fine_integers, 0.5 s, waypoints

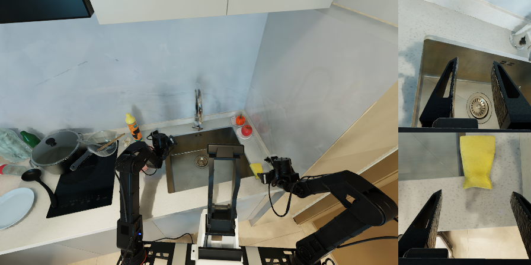R 308 -246 108, 63 12 -77, 18 -98 0, 67. L 515 277 109, 92 3 -40, 21 -89 41, 30. Camera -98 63 883, 65 4 -76, 5 -100 -1
30784,-24568,10784,-28849,-2611,-10474,6749,51545,27749,10913,23770,5975,15666,3007

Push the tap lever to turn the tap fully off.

30785,-24571,10783,-28851,-2618,-10475,6780,59068,13137,9338,19569,8563,16969,3018
